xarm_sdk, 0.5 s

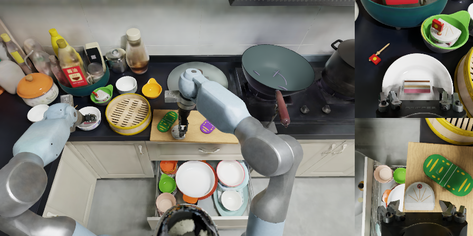R 527 4 62, 0 12 -99, 100 5 0, 82. L 596 453 30, 52 9 -85, 17 -99 0, 67. Camera 2 18 891, 58 0 -82, 0 -100 0
right.set_servo_cartesian([526.5, 4.4, 62.5, 180.0, -6.9, 92.6])
right.set_gripper_position(675)
left.set_servo_cartesian([596.4, 453.4, 30.1, 179.8, -32.1, 9.9])
left.set_gripper_position(548)

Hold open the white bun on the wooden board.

right.set_servo_cartesian([527.0, 4.9, 48.5, 179.8, -7.1, 92.1])
right.set_gripper_position(336)
left.set_servo_cartesian([602.2, 453.1, 21.1, 179.6, -32.3, 9.8])
left.set_gripper_position(530)
